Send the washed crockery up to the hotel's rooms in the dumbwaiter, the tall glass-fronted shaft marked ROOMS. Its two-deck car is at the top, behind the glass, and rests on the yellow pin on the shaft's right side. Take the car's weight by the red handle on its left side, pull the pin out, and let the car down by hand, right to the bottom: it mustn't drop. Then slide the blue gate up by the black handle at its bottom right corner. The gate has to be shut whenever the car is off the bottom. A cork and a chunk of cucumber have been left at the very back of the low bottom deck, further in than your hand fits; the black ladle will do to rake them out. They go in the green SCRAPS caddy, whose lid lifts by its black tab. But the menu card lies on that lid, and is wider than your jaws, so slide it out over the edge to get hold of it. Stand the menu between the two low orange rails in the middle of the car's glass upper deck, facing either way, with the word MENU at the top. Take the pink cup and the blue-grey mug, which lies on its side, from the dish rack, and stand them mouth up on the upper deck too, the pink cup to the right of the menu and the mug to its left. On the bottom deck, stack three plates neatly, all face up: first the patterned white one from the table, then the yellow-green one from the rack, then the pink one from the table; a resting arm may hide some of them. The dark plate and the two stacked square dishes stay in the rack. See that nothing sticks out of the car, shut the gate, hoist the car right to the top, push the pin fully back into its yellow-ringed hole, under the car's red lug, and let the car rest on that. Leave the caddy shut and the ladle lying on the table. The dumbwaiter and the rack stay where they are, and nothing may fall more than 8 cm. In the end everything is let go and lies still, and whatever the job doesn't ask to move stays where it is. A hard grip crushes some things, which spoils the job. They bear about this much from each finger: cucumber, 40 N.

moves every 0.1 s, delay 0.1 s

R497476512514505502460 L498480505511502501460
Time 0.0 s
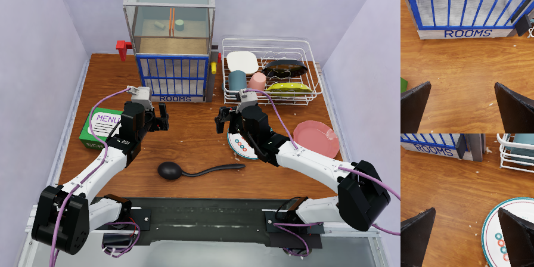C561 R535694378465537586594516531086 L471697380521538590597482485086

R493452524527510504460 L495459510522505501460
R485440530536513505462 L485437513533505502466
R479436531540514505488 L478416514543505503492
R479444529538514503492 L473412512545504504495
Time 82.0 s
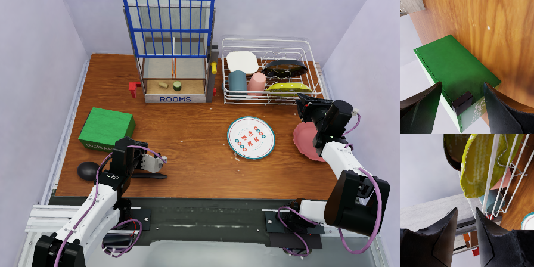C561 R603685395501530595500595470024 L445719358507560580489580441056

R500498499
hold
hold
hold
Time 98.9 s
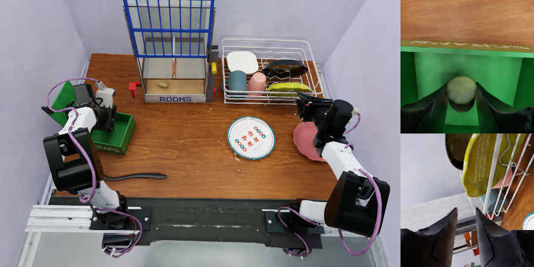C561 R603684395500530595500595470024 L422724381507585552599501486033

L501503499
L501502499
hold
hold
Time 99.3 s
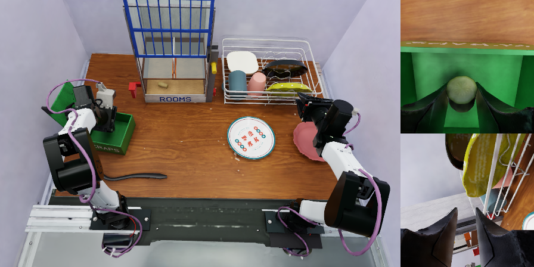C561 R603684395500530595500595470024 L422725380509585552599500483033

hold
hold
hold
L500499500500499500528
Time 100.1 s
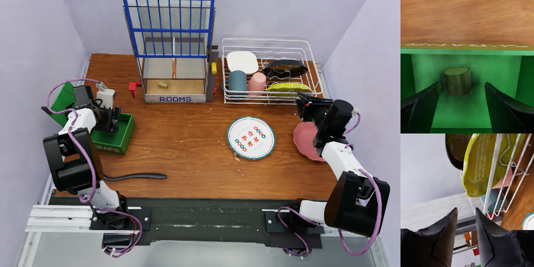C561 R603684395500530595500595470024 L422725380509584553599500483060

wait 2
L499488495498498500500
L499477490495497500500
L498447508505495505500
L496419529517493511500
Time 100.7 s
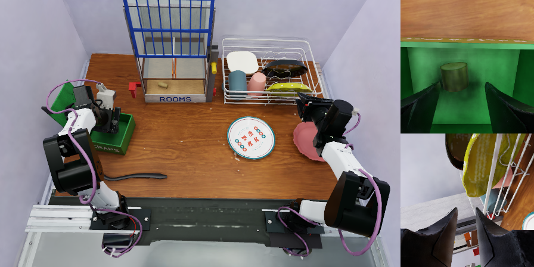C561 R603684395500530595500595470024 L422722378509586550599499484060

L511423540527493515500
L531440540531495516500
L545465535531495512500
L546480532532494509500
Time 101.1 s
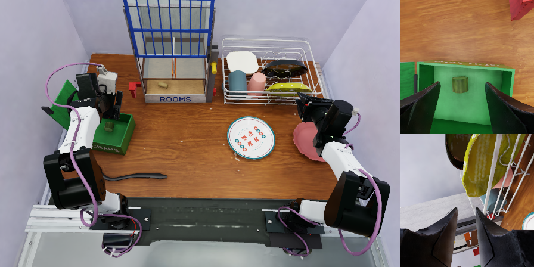C561 R603684395500530595500595470024 L428703388499571570598514487060

L542481533535492504500
L542472536540491501500
L543465537543491497500
L544460536544492493500
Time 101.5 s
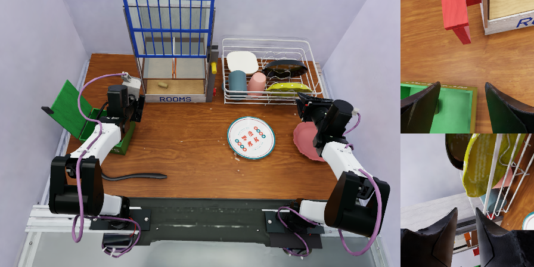C561 R603684395500530595500595470024 L445706393496552585597522491060

L542464533542492489500
L541472529539493486500
L539481526534495484500
L539485523531497483500
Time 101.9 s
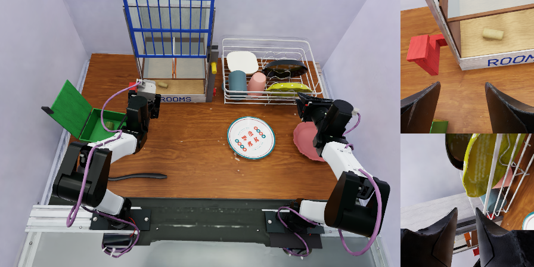C561 R603684395500530595500595470024 L462704401498521598599515499060

L534492527525498484500
L530500529519498487500
L519501532514498490500
L512493536512497492500
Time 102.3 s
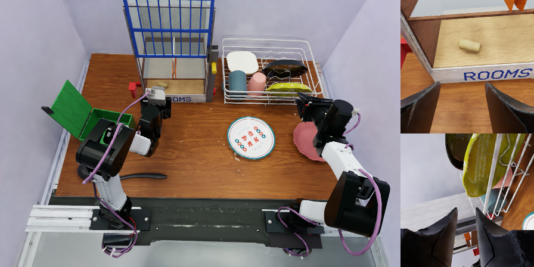C561 R603684395500530595500595470024 L470712407500509600600506500060

L507483528512497494500
L503481518510497495500
L500486510507497497500
L500490507505497497500
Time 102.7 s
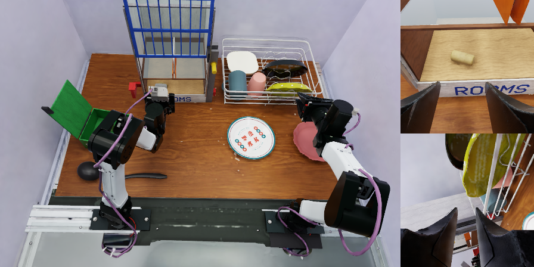C561 R603684395500530595500595470024 L472710413500502600600502500060

L499492507504497498500
L499493507503497498500
L500494506503498498500
L500496504
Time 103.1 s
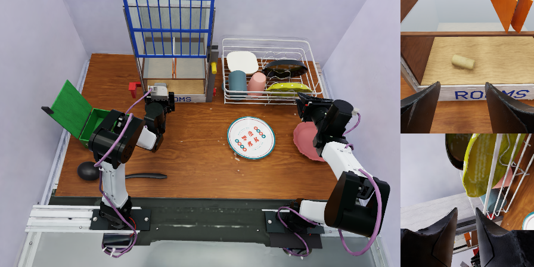C561 R603684395500530595500595470024 L472708414498500600600501502060

L500498502
hold
hold
hold
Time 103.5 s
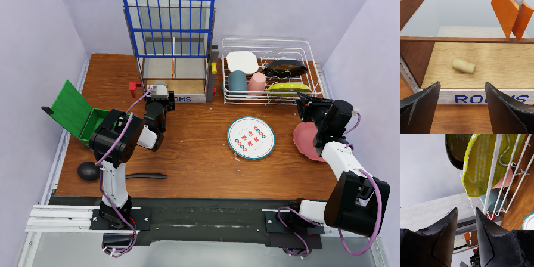C561 R603684395500530595500595470024 L472707415497499600600500503060

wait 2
L501506502498501501500
L501511504497501502500
L500511504497501502500
L499509502497501501500
L499506500
L499504500
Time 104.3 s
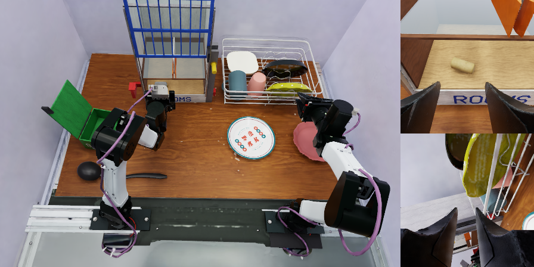C561 R603684395500530595500595470024 L472709416497499600600500503060

L500504500
L499504500
L502501505499509501500
L503497511501517501500
L499498520501516501500
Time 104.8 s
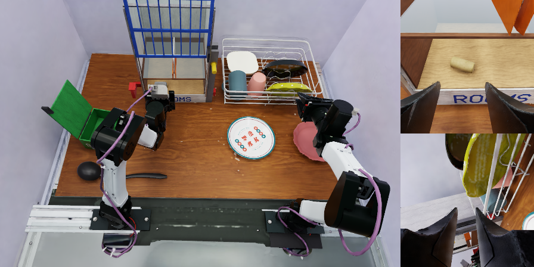C561 R603684395500530595500595470024 L472710417502500600600500498060

L497500526502513501500
L504507526501509501500
L510513523499507501500
L511515519499505501500
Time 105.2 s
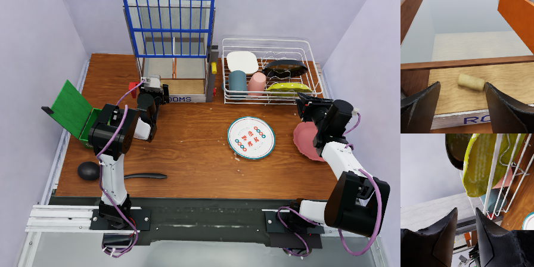C561 R603684395500530595500595470024 L469709425509498600600500491060

L508514518499503501500
L505512515
L503510513
L502507507
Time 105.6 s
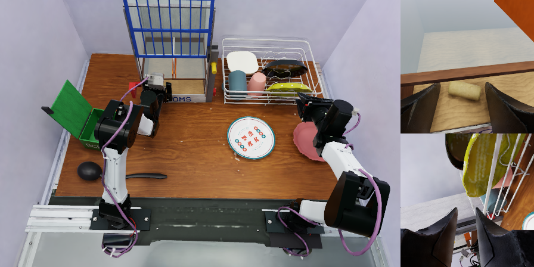C561 R603684395500530595500595470024 L471713430512499599599500488060

L501504504
L501502501
L501502500
hold
L500502500
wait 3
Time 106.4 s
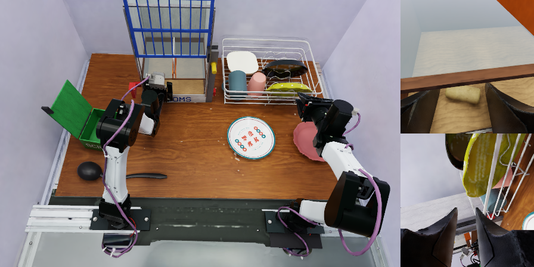C561 R603684395500530595500595470024 L472714432512499599599500488060

hold
hold
L500501500500500500466
L500500500500500500466
L500501500500500500476
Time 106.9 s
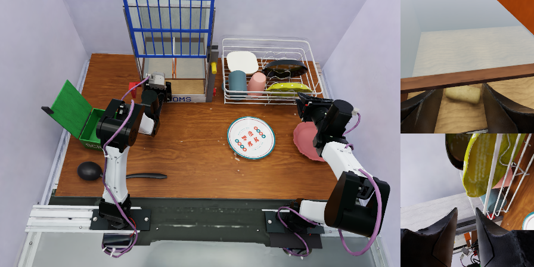C561 R603684395500530595500595470024 L472714432512499599599500488046

L500501500500500500486
L500500500500500500485
L500501500500500500485
L499497494
L498493488501499500490
L495498466496500501490
L492504445490500503490
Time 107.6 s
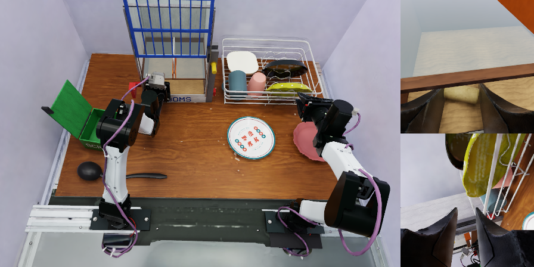C561 R603684395500530595500595470024 L472714431512499599599500488042

L486506433482500505490
L483506435478500507490
L480505442474499509490
L476503447473499509490
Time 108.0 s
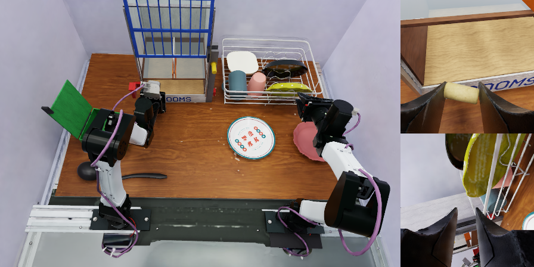C561 R603684395500530595500595470024 L468714414513513598599502487042

L472504447471499510490
L469511444468499511490
L469515439464500512490
L470514437463502512490
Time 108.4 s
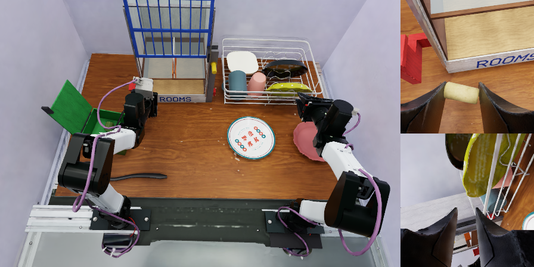C561 R603684395500530595500595470024 L459708402509533594599507489042

L469505439463503510490
L467496440465504509490
L464495441464504507490
L463496441464505505490
